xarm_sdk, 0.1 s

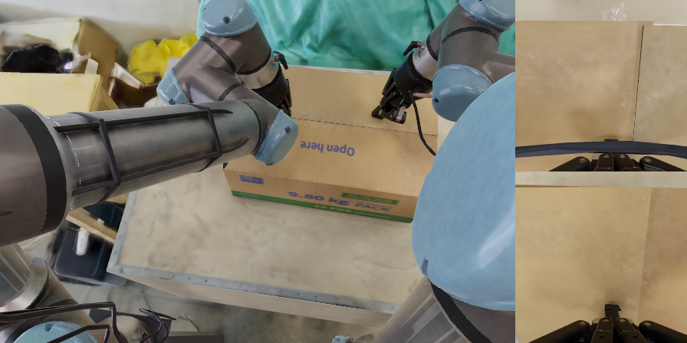R 546 -171 195, 1 30 -95, -100 5 0, 0. L 500 18 195, -1 -30 -95, 100 -5 0, 1. Camera 86 -29 889, 39 13 -91, 14 -99 -8
right.set_servo_cartesian([545.7, -171.1, 195.3, 179.9, 17.5, -93.1])
right.set_gripper_position(4)
left.set_servo_cartesian([500.4, 18.1, 194.5, 180.0, 17.5, 87.1])
left.set_gripper_position(5)

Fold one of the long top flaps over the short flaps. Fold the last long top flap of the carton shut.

right.set_servo_cartesian([545.1, -172.5, 192.4, 179.9, 17.5, -93.1])
left.set_servo_cartesian([501.7, 17.6, 193.2, 179.9, 17.7, 87.1])
left.set_gripper_position(0)
